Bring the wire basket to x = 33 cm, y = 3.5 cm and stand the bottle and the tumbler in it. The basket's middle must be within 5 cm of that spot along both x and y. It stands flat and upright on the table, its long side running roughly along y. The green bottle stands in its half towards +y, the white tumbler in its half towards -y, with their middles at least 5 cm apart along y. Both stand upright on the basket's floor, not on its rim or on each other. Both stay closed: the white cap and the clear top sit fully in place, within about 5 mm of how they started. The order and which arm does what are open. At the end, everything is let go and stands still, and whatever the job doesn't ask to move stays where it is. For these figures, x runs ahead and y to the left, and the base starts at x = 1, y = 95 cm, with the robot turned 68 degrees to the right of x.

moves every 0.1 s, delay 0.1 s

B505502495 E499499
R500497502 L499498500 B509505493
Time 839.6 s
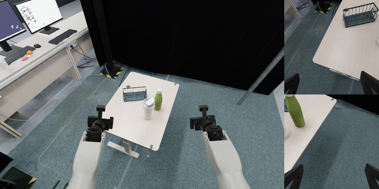C548 R585681365506562578599486503089e579650214 L441679364490560579599517500089e451650213 E500549

R500496502 B513507492
R500498502 B516509491
B517510491
B518510491
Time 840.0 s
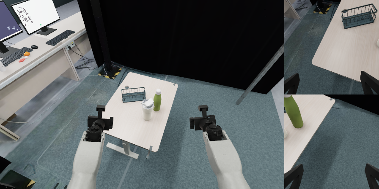C549 R584682365507562578599486502089e576652214 L440680366491560579599517499089e448651214 E500549

B518510490
B518510490
B518510490
B518510491
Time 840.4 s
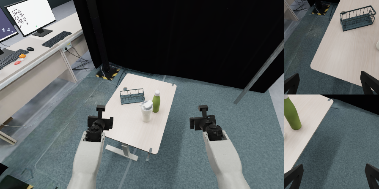C548 R586683365508562578599486501089e577652215 L442681367491560580599517498089e449652215 E500549

B518510491
B518510491
B517510491
B517510491
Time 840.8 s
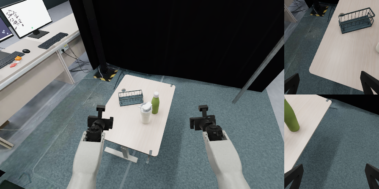C548 R585684364508562578599486501089e576653213 L441682366492560580599517498089e448653214 E500549

B517510491
B517510490
B518510490
B518510490
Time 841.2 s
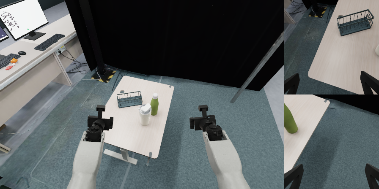C549 R585684363507562578599486502089e577653212 L441682364491560580599517499089e449653212 E500549

B518511491
B518511491
B518511491
B518510491
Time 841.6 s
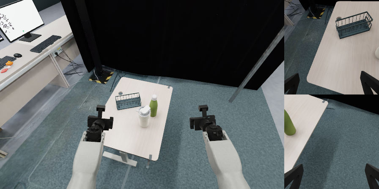C548 R585683368506562578599486504089e580652217 L441681366490560579599517500089e451652215 E500549

B517510490
B517510490
B517510490
B517510491
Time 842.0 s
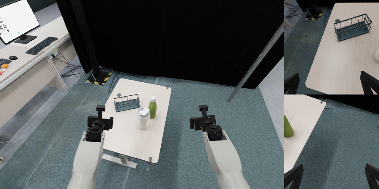C549 R586684364507562578599486502089e578654213 L442683365491560580599517498089e449654213 E500549

B518510491
B518510491
B518510491
B518511490
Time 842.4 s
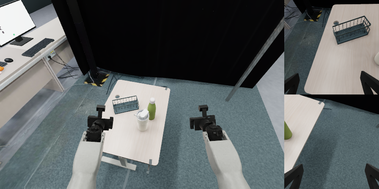C548 R585684366507562578599486503089e578653215 L441682366490560579599517499089e450653214 E500549

B518511490
B517511490
B517510491
B517510491
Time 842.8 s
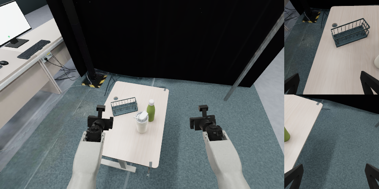C549 R583679366506562578599486503089e576648215 L438677366490560579599517500089e448648214 E500549

B517510491
B518510491
B518510491
B518510490
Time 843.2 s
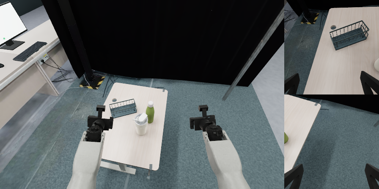C549 R585684360507562578599486502089e576653209 L441682361491560580599517499089e448653210 E500549

B518511490
B517511490
B517511491
B517510491
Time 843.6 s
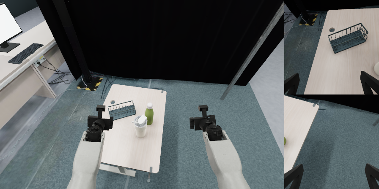C549 R584679363507562578599486503089e577649212 L440677363490560579599517500089e449649211 E500549

B517510491
B518510491
B518510490
B518511490
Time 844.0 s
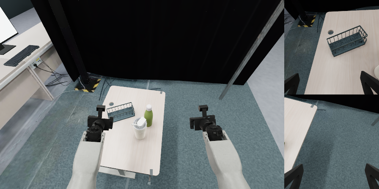C549 R583682361507562578599486502089e574652210 L438681362491560580599517499089e446652210 E500549

B517511491
B517511491
B517510491
B517510490
